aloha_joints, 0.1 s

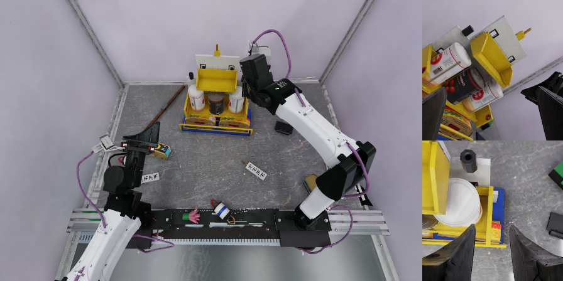R joints 34 98 100 -39 33 20, 426 -114 300, 86 -7 -50, -6 -100 3, 29. L joints -15 19 12 24 -9 -57, 254 234 298, 96 -10 28, -29 -47 83, 81. Camera -108 16 857, 49 3 -87, 1 -100 -3
[-0.270, 0.332, 0.204, 0.417, -0.152, -0.999, 0.96, 0.599, 1.702, 1.743, -0.675, 0.569, 0.342, 0.34]

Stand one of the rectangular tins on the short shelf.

[-0.270, 0.332, 0.204, 0.417, -0.152, -0.999, 0.95, 0.480, 1.475, 1.530, -0.820, 0.374, 0.240, 0.34]
